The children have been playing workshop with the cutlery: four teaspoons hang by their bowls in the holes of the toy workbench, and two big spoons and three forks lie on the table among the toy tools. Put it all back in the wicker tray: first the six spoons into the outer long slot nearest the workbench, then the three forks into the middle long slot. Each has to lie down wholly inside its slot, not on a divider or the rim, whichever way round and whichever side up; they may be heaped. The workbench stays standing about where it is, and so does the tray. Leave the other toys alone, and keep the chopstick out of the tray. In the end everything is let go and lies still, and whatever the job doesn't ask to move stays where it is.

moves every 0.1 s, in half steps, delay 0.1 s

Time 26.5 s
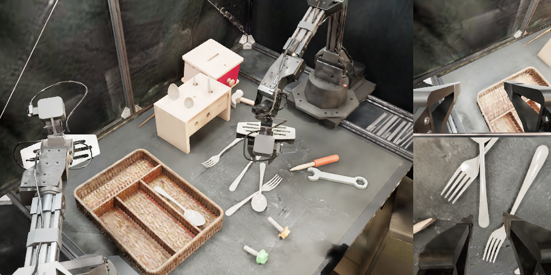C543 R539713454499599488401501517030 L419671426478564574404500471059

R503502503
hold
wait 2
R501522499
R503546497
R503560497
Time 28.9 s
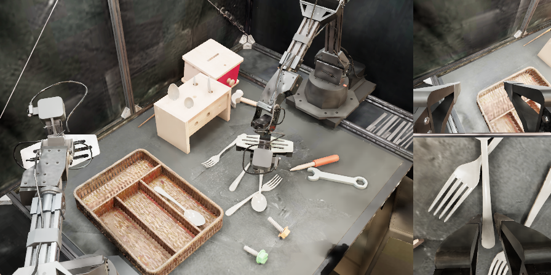C543 R540725454498599487402501517012 L419671426478564574404500471059

R503456503
R500430500
R494412497
R490406495494500505490
R490430493494502505490
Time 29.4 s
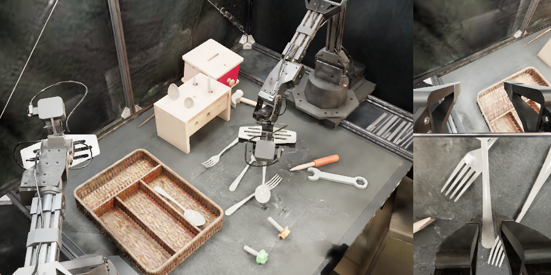C543 R542717456501600490401503516012 L419671426478564574404500471059

R490458493496502504490
R490476493
R489480491496502504490
R489480488496502504490
R489480488496502504490
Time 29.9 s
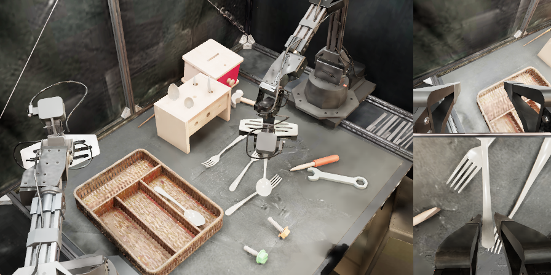C543 R542712456501599490401502516012 L419671426478564574404500471059

R493484493
R496490496
R497494497
hold
hold
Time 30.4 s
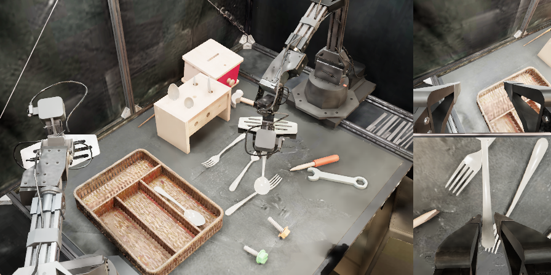C543 R540710455499599488401501517012 L419671426478564574404500471059

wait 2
R472500490498488504490
R445500482497474508490
R426500482498470507490
R419498483500472506490
R420494481500476506490
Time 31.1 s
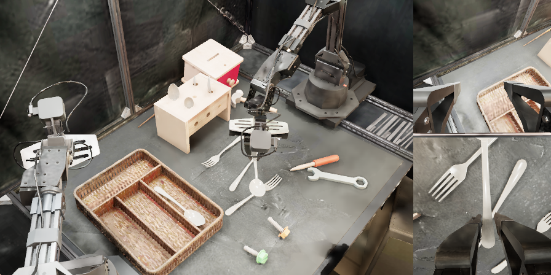C543 R531708452496599486400497502012 L419671426478564574404500471059

R421494480500476506490
R421492480500476506490
R421490480498476504490
R442496488499484501490
R442496488500484503490
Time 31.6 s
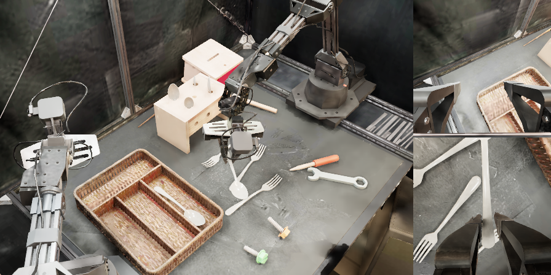C543 R515705447494598483402491483012 L419671426478564574404500471059

R434494482498480504490
R424492477498478504490
R441494487499486501490
R441498487498484504490
R434500482498478504490
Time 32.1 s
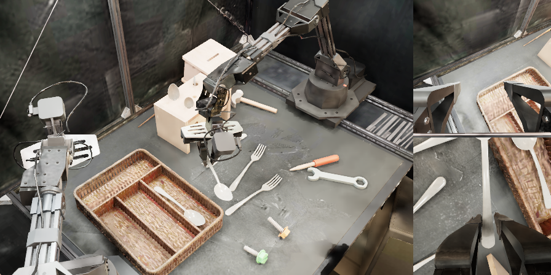C543 R501703442493598482406488470012 L419671426478564574404500471059

R424502477498474504490
R442502488497484503490
R444510489498480504490
R436516483497474506490
R436520481497472506490
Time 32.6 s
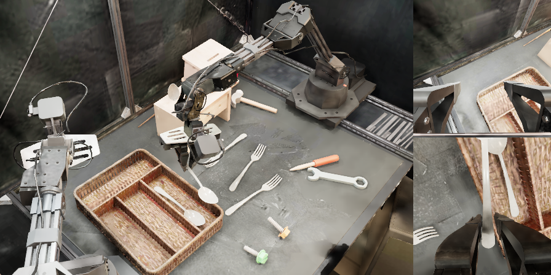C543 R487703438492597479413483454012 L419671426478564574404500471059

R444534487497474506490
R455540490497476506490
R465542492497478506490
R473534492497482506490
R482530495497486503490
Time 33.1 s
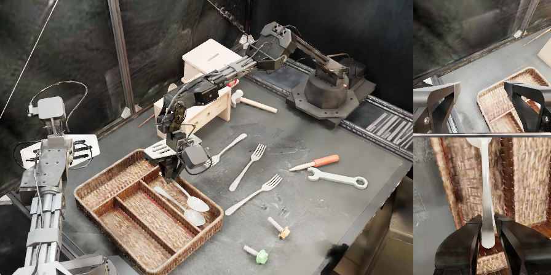C543 R477712435492597476425478438012 L419671426478564574404500471059

R489526497497490503490
R494522500499492501490
R496520501499494501490
R498522504
R500522506499494499490
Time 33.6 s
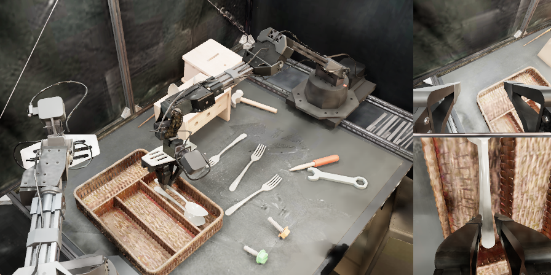C543 R474716434491596474430475433012 L419671426478564574404500471059

R503526506500494497490
R503524506
R503518506
R503510506
R503504506
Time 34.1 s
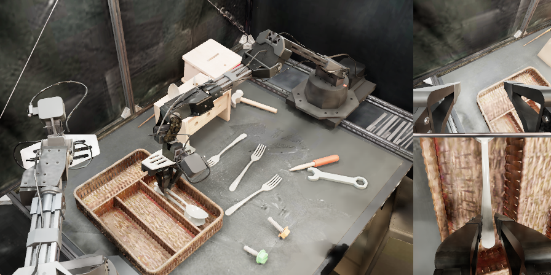C543 R474719434491596474432475431012 L419671426478564574404500471059

R504504504
R503502503
R501504504
R503504506
R503504503
hold
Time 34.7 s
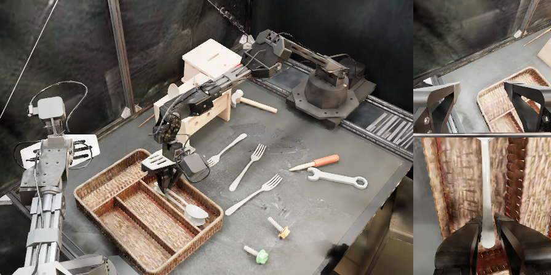C543 R474720434492596474432476431012 L419671426478564574404500471059

hold
hold
hold
R500496500499498501514
R500496500499500501509
R499494499499500501506
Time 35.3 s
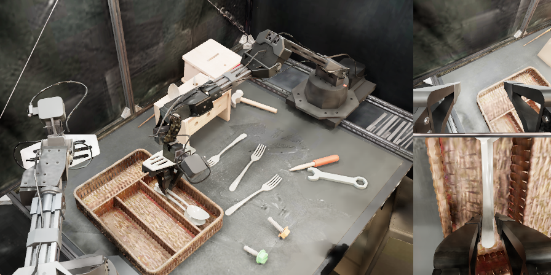C543 R475721435493596474432476431017 L419671426478564574404500471059

R497490500
R497490500
R497490500
R499464499
R500440497
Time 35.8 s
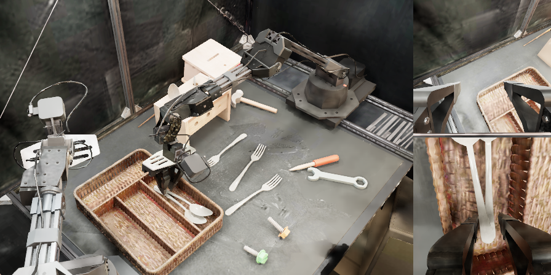C543 R475720435493596474432476431020 L419671426478564574404500471059

R500406506490506495500
R501386513481514488500
R501382543472520482500
R503388568470522479500
R511404591471522478500
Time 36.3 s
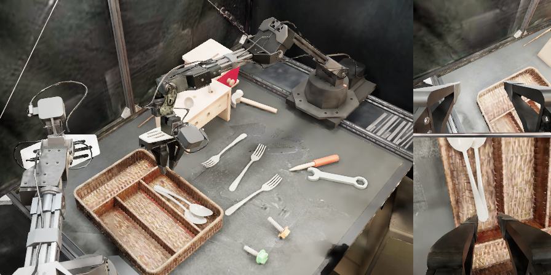C543 R476700439498593464426474438020 L419671426478564574404500471059

R519424603474520478500
R522444591478516479511
R521460579481512482511
R520470569485510484507
R514484544490506490500
